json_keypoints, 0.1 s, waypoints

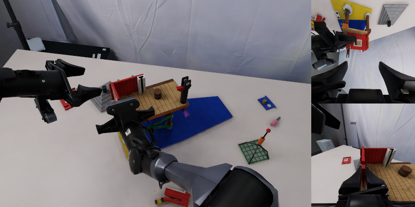R 390 120 168, 82 52 -25, 53 -85 -1, 6. L 380 192 270, 62 -60 -50, 70 72 -1, 87. Camera -16 -55 734, 60 10 -79, 16 -99 0
{"right": {"points": [291.2, 57.9, 198.5, 382.7, 130.7, 168.5, 396.4, 108.8, 168.4]}, "left": {"points": [305.9, 264.6, 330.2, 417.4, 230.5, 269.4, 342.7, 153.6, 270.1]}}

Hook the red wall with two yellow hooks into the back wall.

{"right": {"points": [290.0, 61.4, 190.5, 382.9, 131.8, 160.3, 393.6, 114.9, 160.5]}, "left": {"points": [306.6, 265.2, 329.7, 418.3, 230.5, 269.5, 342.6, 153.7, 270.1]}}
